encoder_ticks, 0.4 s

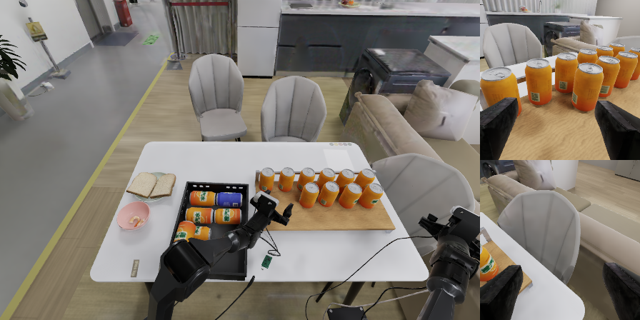R joints -45 62 -50 0 18 0, 247 -544 291, 61 -67 -44, -73 -69 4, 83. L joints -42 111 -64 -12 -33 9, 416 -72 176, 78 -59 -20, -60 -80 0, 83. Camera -82 75 895, 70 0 -71, 1 -100 1
1536,2755,1482,2044,2251,2051,83,1571,3313,1321,1907,1674,2147,83

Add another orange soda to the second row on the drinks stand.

1536,2755,1482,2044,2251,2051,83,1632,3182,1426,1932,1826,2128,83
